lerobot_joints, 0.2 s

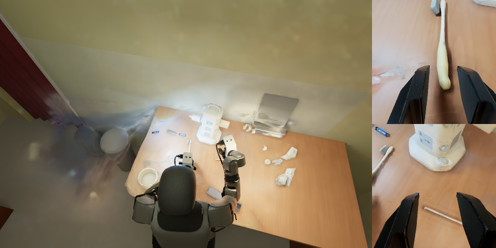R joints -43 -24 -9 -18 -39 85 76, 348 -191 152, 68 28 -68, 37 -93 -1, 38. L joints -41 11 -49 7 -57 24 66, 334 -14 28, 81 -3 -58, -4 -100 0, 28. Camera -128 -25 1074, 56 3 -83, 5 -100 0
{"right_j1.pos": -43.0, "right_j2.pos": -24.3, "right_j3.pos": -9.1, "right_j4.pos": -17.9, "right_j5.pos": -39.0, "right_j6.pos": 85.3, "right_j7.pos": 75.7, "right_grip.pos": 46, "left_j1.pos": -40.7, "left_j2.pos": 10.7, "left_j3.pos": -49.0, "left_j4.pos": 7.1, "left_j5.pos": -56.7, "left_j6.pos": 23.7, "left_j7.pos": 66.2, "left_grip.pos": 34}

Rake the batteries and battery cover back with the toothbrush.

{"right_j1.pos": -43.0, "right_j2.pos": -24.3, "right_j3.pos": -9.1, "right_j4.pos": -17.9, "right_j5.pos": -39.0, "right_j6.pos": 85.3, "right_j7.pos": 75.7, "right_grip.pos": 47, "left_j1.pos": -40.4, "left_j2.pos": 9.7, "left_j3.pos": -49.7, "left_j4.pos": 10.6, "left_j5.pos": -55.4, "left_j6.pos": 21.7, "left_j7.pos": 64.5, "left_grip.pos": 34}
